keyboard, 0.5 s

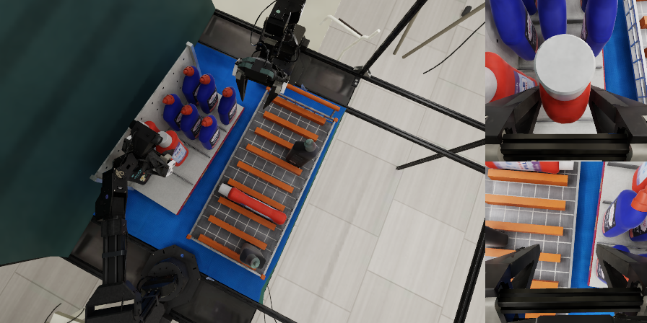R 35 715 336, -23 79 -56, -93 -1 37, 62. L -240 779 210, 33 77 55, 85 1 -53, 44. Camera 1029, 0 98 21, 100 0 0

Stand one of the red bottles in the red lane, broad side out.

L> a7 f11 w4 k1 q1 l1 x44
